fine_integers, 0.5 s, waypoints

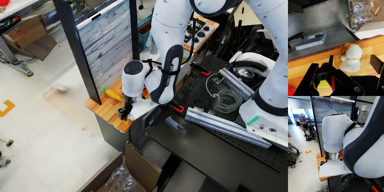R 468 241 17, 6 3 -100, 23 97 5, 79. Camera 102 612 877, 37 -47 -80, -78 -62 1
46753,24072,1720,3554,30629,597,7924

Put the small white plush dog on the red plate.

46923,24121,1351,3567,30621,621,3596
